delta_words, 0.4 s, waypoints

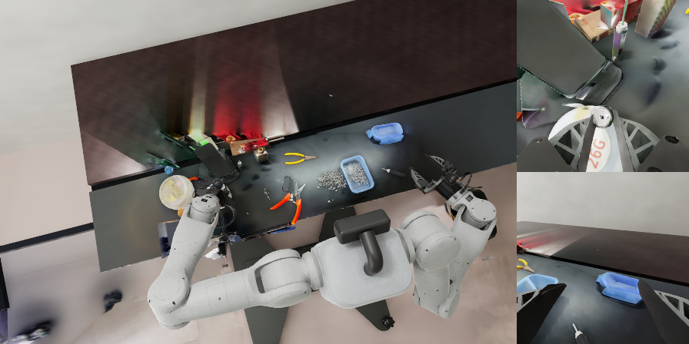R 588 1251 367, -55 26 79, 82 2 57, 82. L -142 1350 291, 18 84 52, 95 0 -32, 20. Camera 1413, 0 97 25, 100 0 0

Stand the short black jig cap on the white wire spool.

L left 5 down 10 near 6 tipaway 0 close 11
